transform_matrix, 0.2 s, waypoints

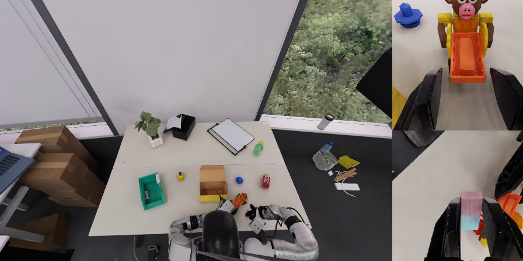R 177 -193 67, 10 43 -90, 54 74 41, 19. L 241 -130 32, 54 -73 -42, -80 -60 1, 46. Camera -57 70 1039, 65 3 -76, 3 -100 -1
right matrix: -0.838 0.536 0.097 0.177 0.522 0.739 0.426 -0.193 0.156 0.408 -0.900 0.067; gripper: 0.019
left matrix: 0.260 -0.802 0.538 0.241 -0.329 -0.597 -0.731 -0.130 0.908 0.013 -0.419 0.032; gripper: 0.046

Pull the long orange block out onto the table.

right matrix: -0.746 0.651 0.141 0.185 0.607 0.579 0.544 -0.192 0.273 0.492 -0.827 0.077; gripper: 0.000
left matrix: 0.250 -0.803 0.541 0.246 -0.334 -0.596 -0.730 -0.135 0.909 0.002 -0.418 0.027; gripper: 0.044
